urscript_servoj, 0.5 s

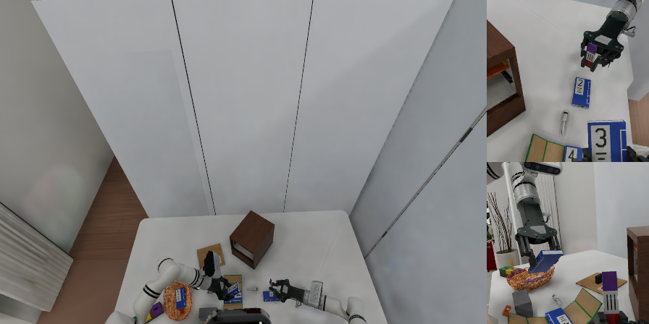R joints 10 101 -106 -31 -44 -83 46, 296 -141 119, 39 90 -20, 91 -40 -5, 15. L joints -29 -101 102 97 109 86 219, 276 44 160, -2 -59 -81, -97 -17 15, 42. Camera -48 -35 1271, 69 -1 -72, -4 -100 -3
servoj([0.1673, 1.7618, -1.8438, -0.5331, -0.7669, -1.4560, 0.7949]) # right
rq_move(192) # right
servoj([-0.5086, -1.7696, 1.7716, 1.6978, 1.9077, 1.5075, 3.8157]) # left
rq_move(78) # left

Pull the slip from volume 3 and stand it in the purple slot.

servoj([0.1993, 1.7602, -1.8189, -0.4378, -0.7551, -1.4850, 0.7155]) # right
rq_move(255) # right
servoj([-1.0719, -2.0080, 2.1271, 1.2978, 2.2926, 1.6424, 3.5931]) # left
rq_move(131) # left
